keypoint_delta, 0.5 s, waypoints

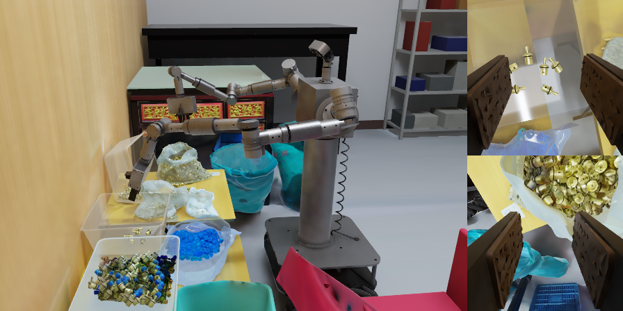R -259 617 2141, 13 99 -4, -94 13 31, 32. L -391 698 1468, -35 92 16, 10 -14 99, 45. Camera 902, 0 34 94, 100 0 0

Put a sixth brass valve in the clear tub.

R496499498497501503506500501 L497500497504502497504501506
